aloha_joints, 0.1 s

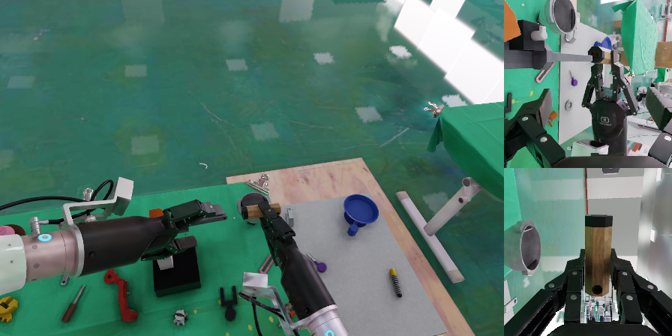R joints 31 -78 -16 37 -174 48 10, 572 -191 193, 98 19 -4, 5 -4 100, 26. L joints -78 61 66 -59 60 41 -97, 524 -69 244, 33 -80 -50, 7 -51 86, 96. Camera 220 -48 763, 63 -19 -75, -20 -98 7
[-1.363, 1.073, 1.154, -1.029, 1.053, 0.709, -1.689, 1.00, 0.535, -1.356, -0.286, 0.646, -3.033, 0.843, 0.180, 0.27]

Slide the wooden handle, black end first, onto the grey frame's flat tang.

[-1.363, 1.073, 1.154, -1.029, 1.053, 0.709, -1.689, 1.00, 0.560, -1.361, -0.354, 0.598, -2.971, 0.895, 0.131, 0.13]
